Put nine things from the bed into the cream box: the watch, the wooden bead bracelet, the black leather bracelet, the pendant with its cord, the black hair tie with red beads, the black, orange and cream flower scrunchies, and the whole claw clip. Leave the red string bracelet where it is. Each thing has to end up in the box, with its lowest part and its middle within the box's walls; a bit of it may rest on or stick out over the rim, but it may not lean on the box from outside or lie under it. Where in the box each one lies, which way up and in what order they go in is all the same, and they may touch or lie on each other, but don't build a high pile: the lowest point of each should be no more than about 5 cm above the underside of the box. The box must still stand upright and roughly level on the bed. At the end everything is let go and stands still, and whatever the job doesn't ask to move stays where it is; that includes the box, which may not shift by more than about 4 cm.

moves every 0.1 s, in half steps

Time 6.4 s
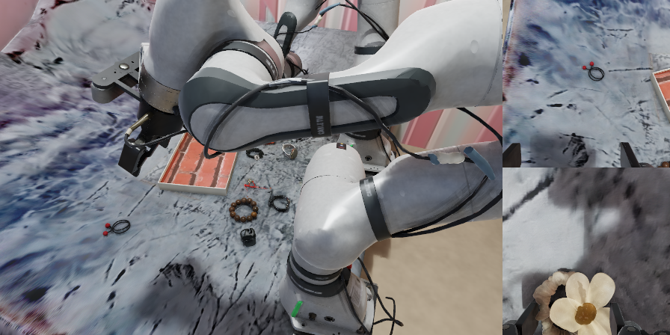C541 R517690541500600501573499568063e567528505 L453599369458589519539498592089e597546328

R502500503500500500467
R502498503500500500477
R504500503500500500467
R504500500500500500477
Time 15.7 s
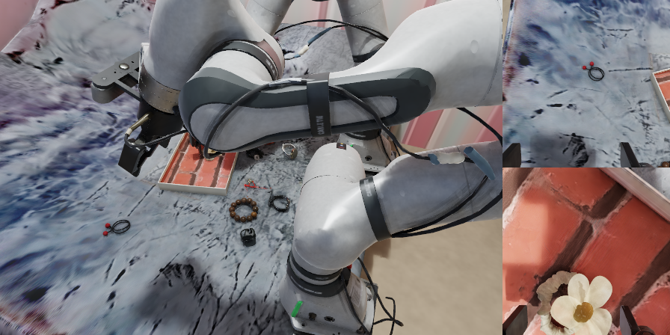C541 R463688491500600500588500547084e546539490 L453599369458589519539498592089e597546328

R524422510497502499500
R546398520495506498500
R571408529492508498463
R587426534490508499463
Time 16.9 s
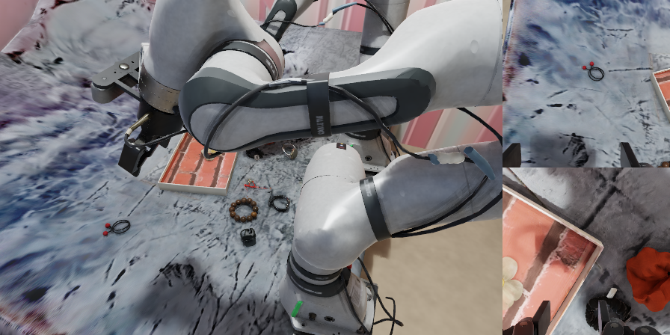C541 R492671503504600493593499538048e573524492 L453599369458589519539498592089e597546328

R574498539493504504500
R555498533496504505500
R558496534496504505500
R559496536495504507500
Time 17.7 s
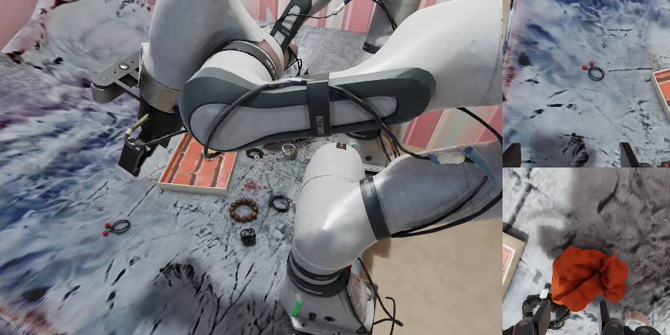C541 R513672512506599487595498532048e584521492 L453599369458589519539498592089e597546328

R567498543495506507500
R550496536497504506500
R554496536497504506500
R558498539497504506500
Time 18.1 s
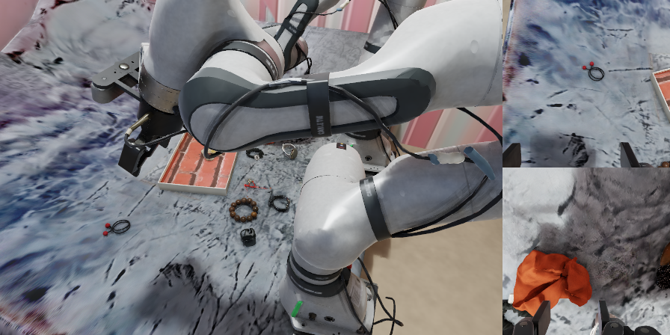C541 R524673517506599484596498529048e590520492 L453599369458589519539498592089e597546328

R570500544494506506500
R554498539496504505500
R557502541496504505500
R560504542497502504500
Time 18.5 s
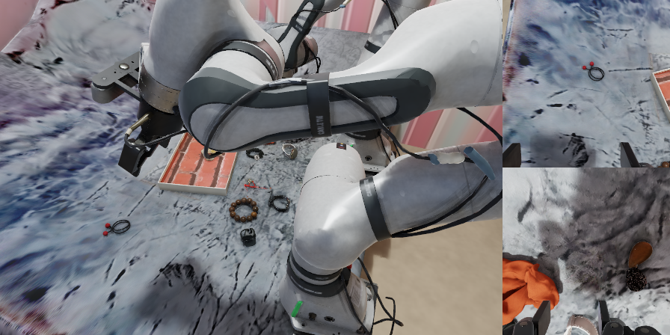C541 R534675522506598481597499525048e594520492 L453599369458589519539498592089e597546328

R571508545497504502500
R556506540
R549512539497500502500
R540516535499500503500
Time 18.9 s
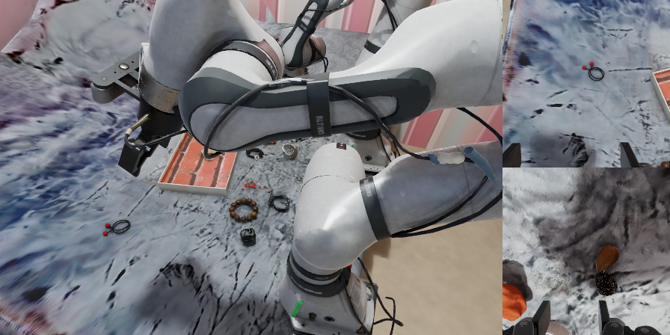C541 R543677526506597478598499521048e596520493 L453599369458589519539498592089e597546328

R537520534
R536522535501500502500
R526520534
R515524535
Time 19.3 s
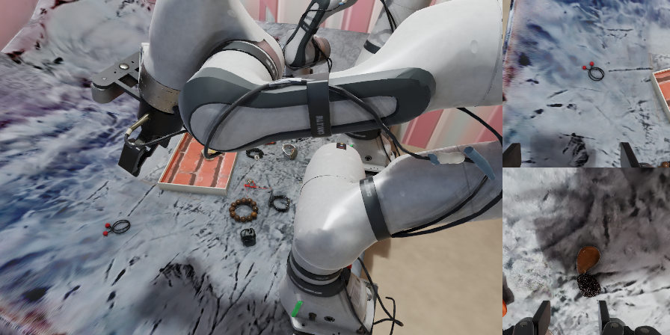C541 R549678527505597476598499520048e596520494 L453599369458589519539498592089e597546328

R507526533
R504528532504498503500
R502530529
R500530530
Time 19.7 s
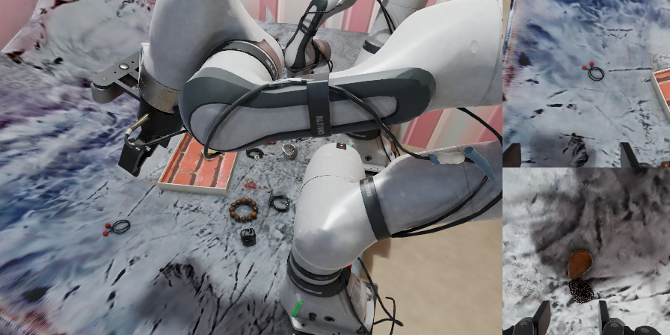C541 R551681527506597476598499520048e593520496 L453599369458589519539498592089e597546328

R498530529
R495524528
R492518527
R488514527
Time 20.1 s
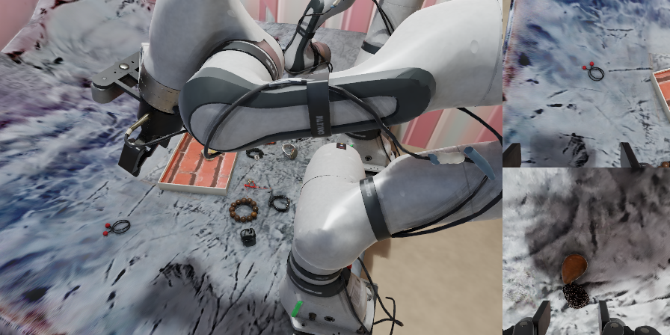C541 R552683528506597475598499520048e590520498 L453599369458589519539498592089e597546328

R486510528
R488508523
R491506517
R495504507
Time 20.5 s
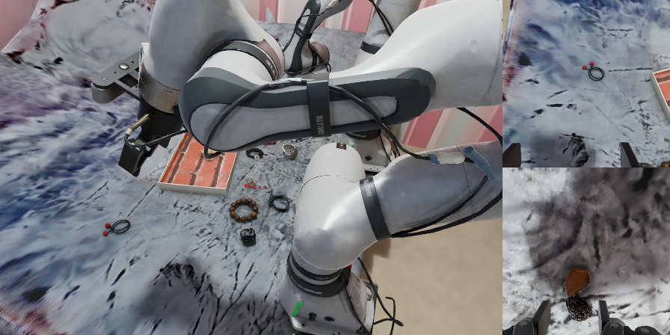C541 R551684531505597477598500520048e588521499 L453599369458589519539498592089e597546328

hold
hold
hold
hold
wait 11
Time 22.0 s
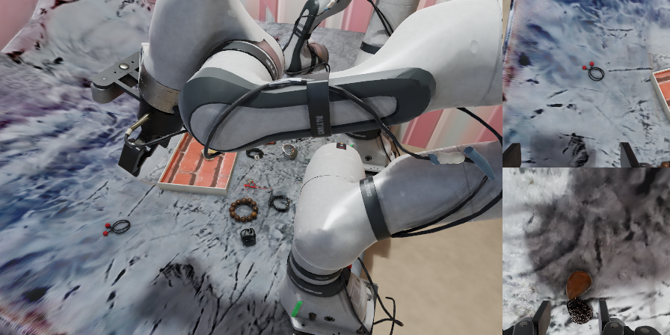C541 R550685531505597477598500521048e587521500 L453599369458589519539498592089e597546328

hold
hold
hold
hold
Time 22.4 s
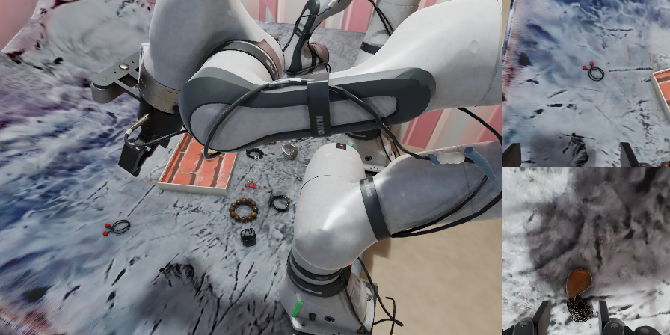C541 R550685531504597477598500521048e588521500 L453599369458589519539498592089e597546328

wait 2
R500510509503498498500
R499520519507494501500
R499530519507494501500
R501540513506494499500
R503542505503496496500
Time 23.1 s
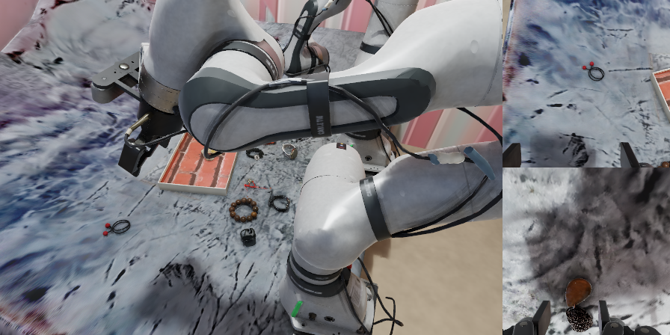C541 R550686533503598480598502521048e586521500 L453599369458589519539498592089e597546328

R501540502502496495500
R499534503502494495500
R494528506503494496500
R490524508501494497500
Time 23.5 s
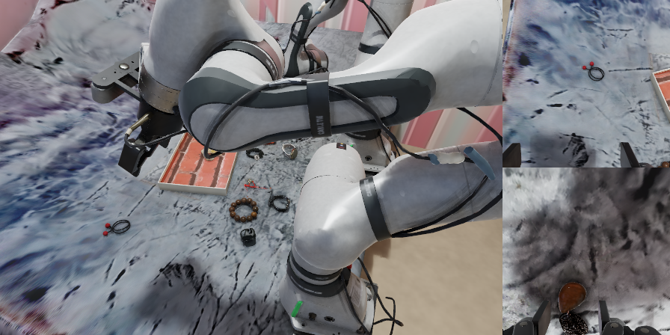C541 R551689532504598480598501521048e582523502 L453599369458589519539498592089e597546328

R490520508
R490518508
R492516507
R492516507501496497491
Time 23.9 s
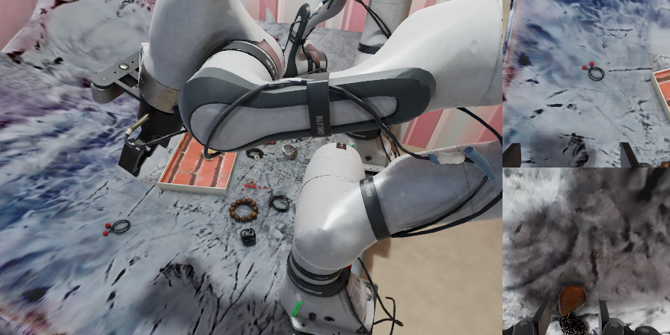C541 R551690532504598480598501521047e580523503 L453599369458589519539498592089e597546328

R492514507502496499491
R492514507502496499484
R494514506501496497491
R497510504501498497464
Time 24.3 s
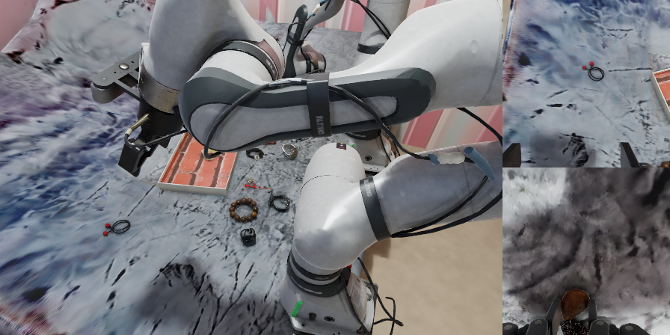C541 R550691533504598480597500523028e578524504 L453599369458589519539498592089e597546328

R499506503501498497471
R499502503502500499474
R499502503502500499474
R499490503502500499474
R498478501
R496456500
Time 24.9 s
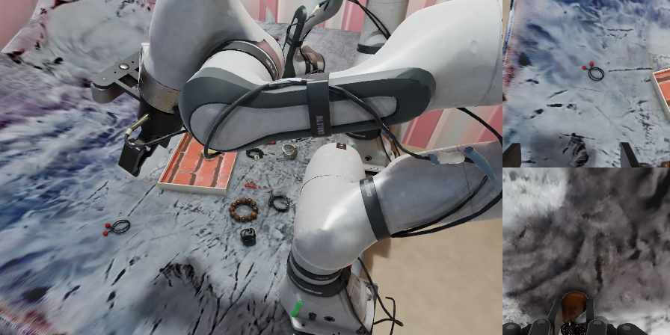C541 R550691533505598481597499524026e578524504 L453599369458589519539498592089e597546328

R491432496
R473410485
R458392473497504502490
R467412473497506502490
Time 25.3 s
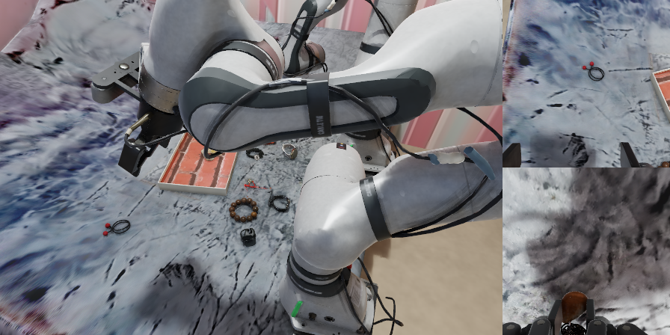C541 R545683533506598481597499525026e586521500 L453599369458589519539498592089e597546328

R483436477
R499462482
R512480484
R516486484
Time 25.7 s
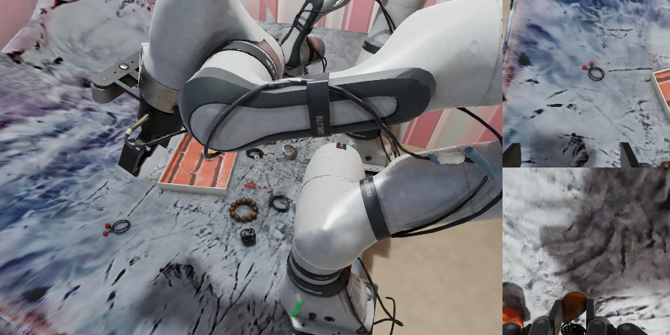C541 R542678533503598481597501524026e592520496 L453599369458589519539498592089e597546328

R516488484
R514488488
R507488492
R504490495
